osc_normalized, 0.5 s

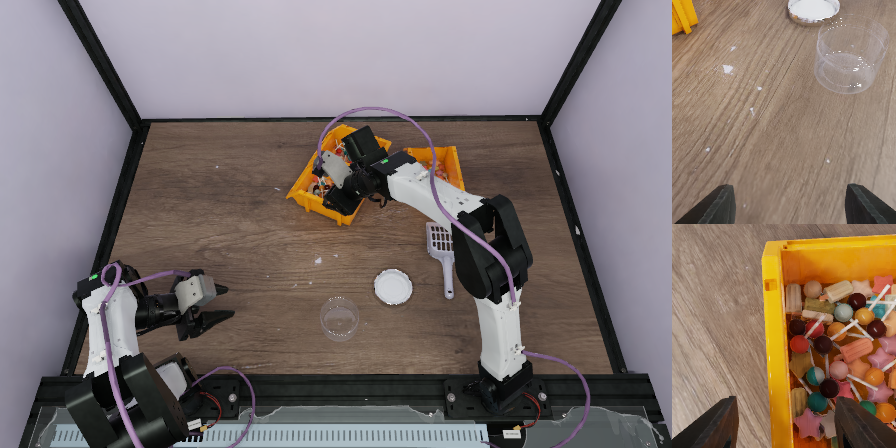R 417 18 103, 29 52 -80, 87 -49 0, 42. L 151 223 134, 31 -81 -50, -93 -36 0, 46. Camera -169 5 945, 52 0 -85, 0 -100 -1

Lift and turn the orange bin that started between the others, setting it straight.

[0.002, -0.002, 0.003, -0.012, -0.001, 0.001, 0.04, 0.000, 0.000, 0.000, 0.000, 0.000, 0.000, -0.03]
